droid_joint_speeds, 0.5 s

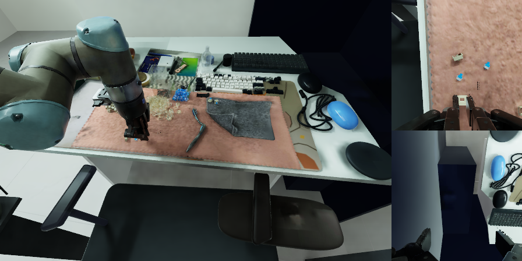R joints 44 -127 111 -95 -70 -42, 374 -649 419, 48 1 -88, -1 100 0, 88. L joints 20 -78 124 -136 -91 26, 280 202 37, 0 0 -100, 100 -9 0, 13. Camera -45 6 482, 62 7 -78, 7 -100 -3

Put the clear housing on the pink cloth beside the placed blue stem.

[0.00, 0.00, 0.00, 0.00, 0.00, 0.00, 0.00, 0.00, 0.05, 0.02, -0.07, 0.00, 0.00, 0.97]
